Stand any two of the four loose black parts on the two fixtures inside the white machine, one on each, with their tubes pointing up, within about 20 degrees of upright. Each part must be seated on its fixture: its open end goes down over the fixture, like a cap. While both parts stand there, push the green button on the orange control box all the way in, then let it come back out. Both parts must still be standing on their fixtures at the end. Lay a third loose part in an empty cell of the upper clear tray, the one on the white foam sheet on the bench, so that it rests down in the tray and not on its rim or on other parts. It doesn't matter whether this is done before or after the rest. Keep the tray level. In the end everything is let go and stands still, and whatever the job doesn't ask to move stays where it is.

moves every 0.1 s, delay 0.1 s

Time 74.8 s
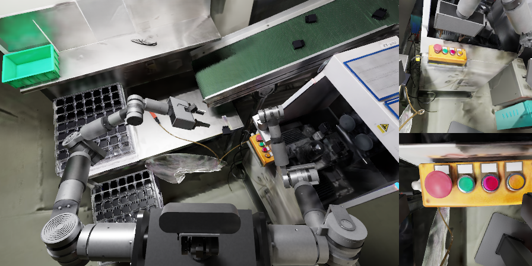C564 R589781382528595511535501406076e600745312 L506705369585553505527467410080e372697338

R496501503500497500500e500499501
R484504512501487500500e499498502
R469508522502475500500e499497504
R455513527502465499500e499495506
R445517528502459498500e499494508
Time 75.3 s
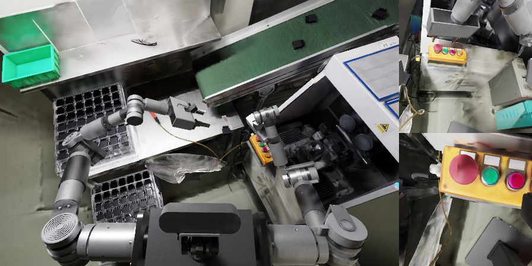C564 R576785390522595523565503424076e599744313 L506705369585553505527467410080e372697338

R440519526503458497500e499493509
R438521521503457497500e500492509
R442521515503460497500e501492509
R449521510503465497500e501492508
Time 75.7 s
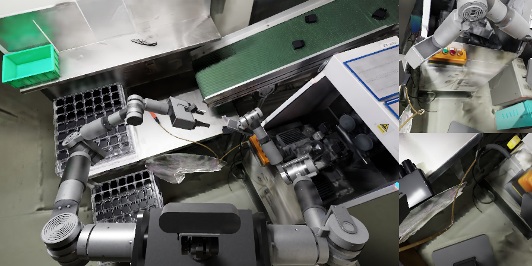C564 R550794400506593536598502479076e599741316 L506705369585553505527467410080e372697338

R459518507503471498500e501494507
R473514504503479498500e502495505
R486508502502488499500e502497503
R496503501500496499500e501499501
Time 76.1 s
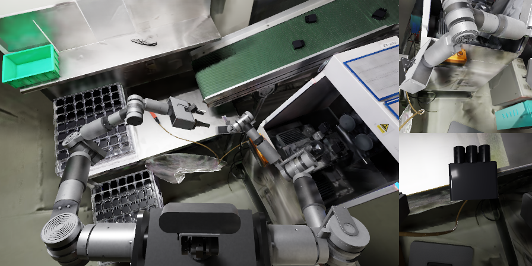C564 R536800402495592540599500513076e599739319 L506705369585553505527467410080e372697338

hold
hold
hold
hold
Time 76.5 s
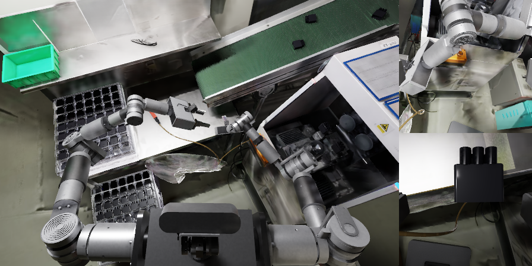C564 R536800402495592540599500513076e599739319 L506705369585553505527467410080e372697338

R503505500500500500494
R506510500500500499494
R508513499499499498500
R506510499e496508493
R504511501e493509492
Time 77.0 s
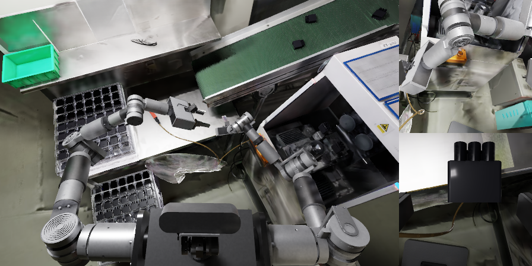C564 R539804403497592540599497515070e599740318 L506705369585553505527467410080e372697338

R502514500
R502515500
R502511501
R501510502
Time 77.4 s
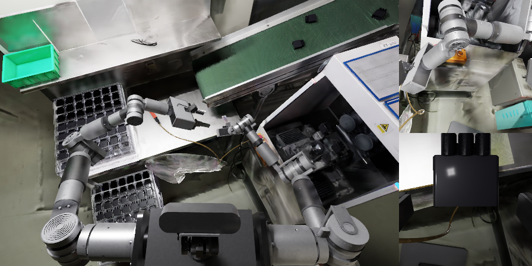C564 R540809403496592539599498514070e598742316 L506705369585553505527467410080e372697338

R500511503
R500511502e489504495
R500509502e489504495
R497505499499501500460
